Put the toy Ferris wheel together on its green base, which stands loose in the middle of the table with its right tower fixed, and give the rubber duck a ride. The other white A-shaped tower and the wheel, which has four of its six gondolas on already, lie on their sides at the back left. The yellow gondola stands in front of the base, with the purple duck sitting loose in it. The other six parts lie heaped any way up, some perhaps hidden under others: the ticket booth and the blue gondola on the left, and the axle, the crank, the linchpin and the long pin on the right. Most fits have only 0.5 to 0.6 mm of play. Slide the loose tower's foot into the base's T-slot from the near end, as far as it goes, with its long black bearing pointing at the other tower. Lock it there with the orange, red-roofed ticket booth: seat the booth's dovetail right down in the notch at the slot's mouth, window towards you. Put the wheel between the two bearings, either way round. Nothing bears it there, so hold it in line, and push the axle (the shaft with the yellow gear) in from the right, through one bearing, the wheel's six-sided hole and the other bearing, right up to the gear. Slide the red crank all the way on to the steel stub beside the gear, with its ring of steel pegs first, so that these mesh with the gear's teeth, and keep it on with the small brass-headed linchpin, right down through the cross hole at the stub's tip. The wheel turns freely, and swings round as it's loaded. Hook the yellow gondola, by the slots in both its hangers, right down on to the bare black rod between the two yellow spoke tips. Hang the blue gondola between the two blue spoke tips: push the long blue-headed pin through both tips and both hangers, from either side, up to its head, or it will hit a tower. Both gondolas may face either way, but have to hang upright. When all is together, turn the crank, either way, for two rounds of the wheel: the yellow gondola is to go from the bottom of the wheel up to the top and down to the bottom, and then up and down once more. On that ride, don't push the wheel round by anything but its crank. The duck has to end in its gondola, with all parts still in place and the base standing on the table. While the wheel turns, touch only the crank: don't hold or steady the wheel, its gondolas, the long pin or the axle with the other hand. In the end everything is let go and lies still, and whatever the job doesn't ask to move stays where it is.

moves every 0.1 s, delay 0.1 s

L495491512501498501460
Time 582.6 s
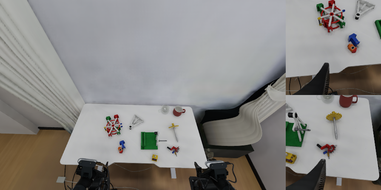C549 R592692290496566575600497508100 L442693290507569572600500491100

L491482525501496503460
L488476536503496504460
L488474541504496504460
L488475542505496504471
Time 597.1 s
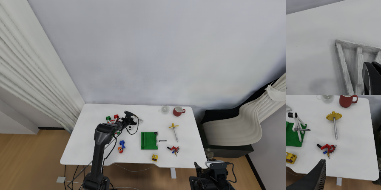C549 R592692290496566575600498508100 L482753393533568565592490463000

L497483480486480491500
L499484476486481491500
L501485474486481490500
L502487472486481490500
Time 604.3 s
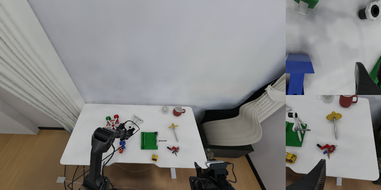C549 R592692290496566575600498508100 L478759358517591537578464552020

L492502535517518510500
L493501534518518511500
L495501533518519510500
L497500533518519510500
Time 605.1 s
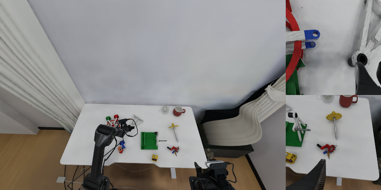C549 R592692290496566575600498508100 L474763377520579558596473505020

L507497523518520507500
L509497521518520507500
L511497519518521507500
L511497516517520506500
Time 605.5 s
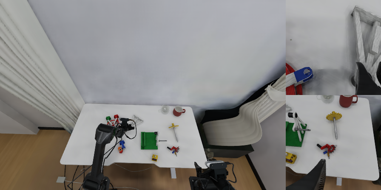C549 R592692290496566575600498508100 L475765384527570566596482480020

L509496511513514503500
L509496509511513502500
L510496508511513502500
L510496508512513503500
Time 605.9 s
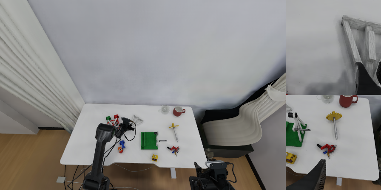C549 R592692290496566575600498508100 L477765387536563569592489462020

L511496506513514503500
L512496505514515502500
L509495504511512501500
L506495503507507500500
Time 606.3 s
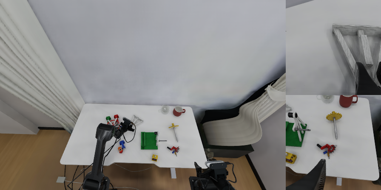C549 R592692290496566575600498508100 L480766388545557569585497448020

L504494502504503499500
L503494503503501499500
L503495503
L503495502
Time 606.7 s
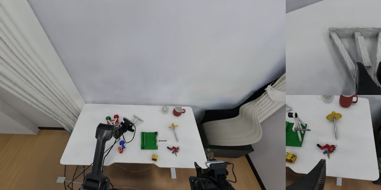C549 R592692290496566575600498508100 L481766388547555569583499444020

L503495502
L503495502
L503495502
L503495502
L502496502
L502497501
L501498501
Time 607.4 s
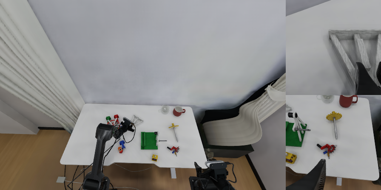C549 R592692290496566575600498508100 L481765389547554570583500444020

L501499501
hold
L501499501
L501499501
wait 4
L507505506500501500500
L513509511
L512509510
L509511508
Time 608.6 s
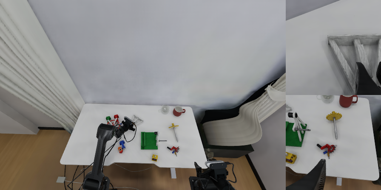C549 R592692290496566575600498508100 L484766391549552570582501443020

L506511508
L504510509
L502508506
L501507505
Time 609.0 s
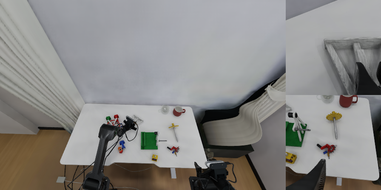C549 R592692290496566575600498508100 L487768394549552570581501442020

L502507504
L502507504
L502507504
L502507505
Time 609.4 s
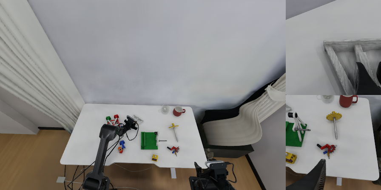C549 R592692290496566575600498508100 L488770396549552570581501442020

L501506504
L500505502
L499503501
L498503500
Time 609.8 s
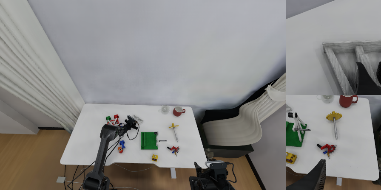C549 R592692290496566575600498508100 L489771397549552570581501442020

L498503500
L498503499
L498503499
L498503499
L498503500
L498503499
L498502499
L498502500
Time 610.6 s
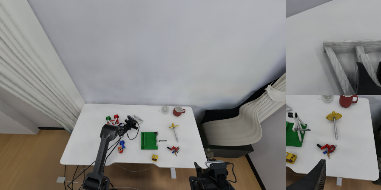C549 R592692290496566575600498508100 L489771397549552570582501442020

L498502500
L498502500
L498501500
L498501500
L499501500
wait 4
L496502500
L494502499
L494502499
L495502499
L496502499
L496502499
L497502499
L497502498
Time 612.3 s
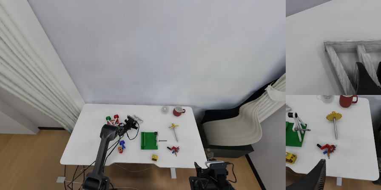C549 R592692290496566575600498508100 L488771397549553570582500443020

L498501498
L498502499
L498502498
L498502498
L498502498
L498502498
L498501498
L498501498
L498501499
L498502499
L499502498
L499501499
L499501499
L499502498499500500479
L499501498499500500479
L499501498499500500489
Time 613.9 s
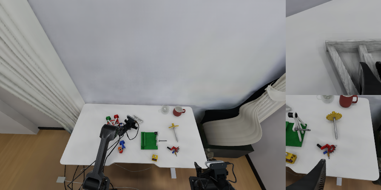C549 R592692290496566575600498508100 L488771398549553570582500443011

L499502498499500500490
L499502498499500500490
L499502498
L499502498
L499502498
L499501498
L500502499
L500501499
hold
L500502499
L500501499
hold
L499501499
L499501499
hold
L500492498
L500482498
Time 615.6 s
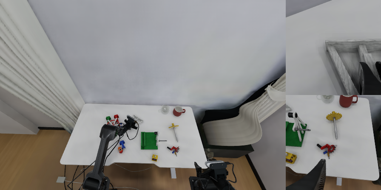C549 R592692290496566575600498508100 L488771397549553570582500443011

L501473498
L503464501
L504469504503501500490
L505478505503501499490
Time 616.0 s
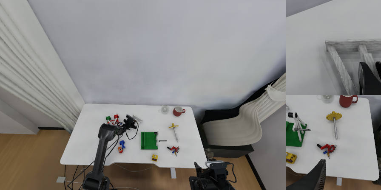C549 R592692290496566575600498508100 L486766396547556568583499444011

L506487503503502499490
L505490502503502500490
L505490503503501500490
L505489504503501500490
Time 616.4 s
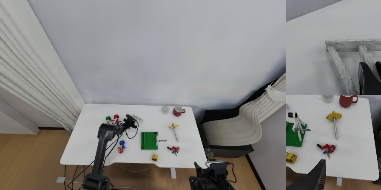C549 R592692290496566575600498508100 L487765396547556568583498444011

L505489504503501500490
L505488504504501500490
L505488505504501499490
L505488505504501499490
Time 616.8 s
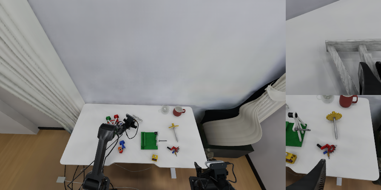C549 R592692290496566575600498508100 L486765395547556568583498444011

L505487505504501499490
L505487505504501499490
L505487505504501499490
L505486504501497498490
L505484503498493496490
L504483501494488494490
L503482498491485493490
L502482495489484492490
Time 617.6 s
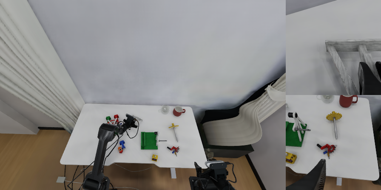C549 R592692290496566575600498508100 L486764394543559568587492452011

L502483493489483491490
L503484491489483490490
L503485489488482490490
L504485487488482490490
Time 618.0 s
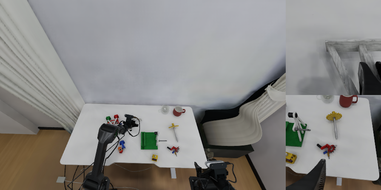C549 R592692290496566575600498508100 L485761390534567566594479472011

L505485485488483490490
L506485483488483490490
L507486481488483490490
L508487479488484489490
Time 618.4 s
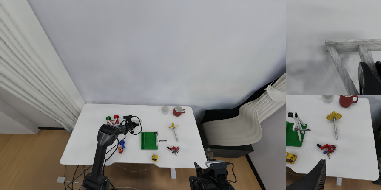C549 R592692290496566575600498508100 L485759384528575560595468496011

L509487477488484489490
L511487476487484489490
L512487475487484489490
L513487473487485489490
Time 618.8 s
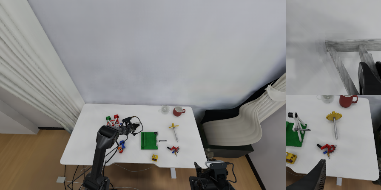C549 R592692290496566575600498508100 L487757375524582552589460521011

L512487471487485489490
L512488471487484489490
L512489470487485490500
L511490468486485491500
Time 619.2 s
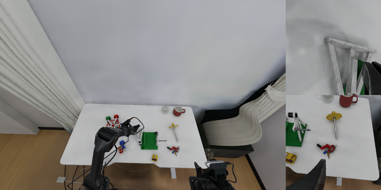C549 R592692290496566575600498508100 L489755365524587543578456545000

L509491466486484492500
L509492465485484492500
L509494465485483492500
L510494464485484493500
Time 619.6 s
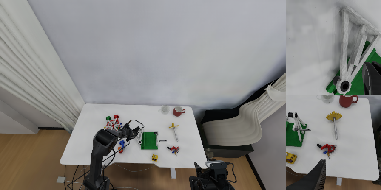C549 R592692290496566575600498508100 L491753354523592532564460565000

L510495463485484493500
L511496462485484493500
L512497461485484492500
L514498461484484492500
